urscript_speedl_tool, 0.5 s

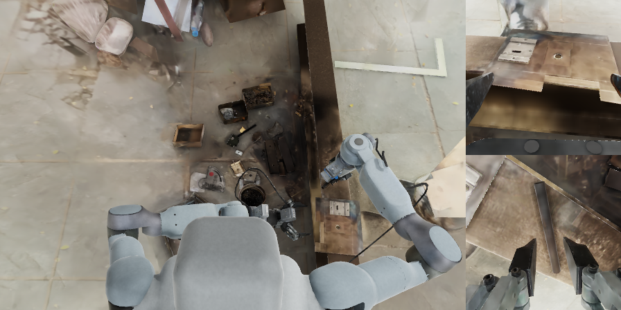R 382 1261 512, 3 99 11, -56 -7 82, 27. L 266 1244 333, 93 36 5, 6 0 -100, 101. Camera 1315, -1 90 43, 100 1 0

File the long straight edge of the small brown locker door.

speedl(in_tool([-0.001, 0.001, -0.083, 0.00, 0.00, 0.00]), a=5) # right
rq_move(186) # right
speedl(in_tool([0.000, 0.000, 0.000, 0.00, 0.00, 0.00]), a=5) # left
rq_move(0) # left
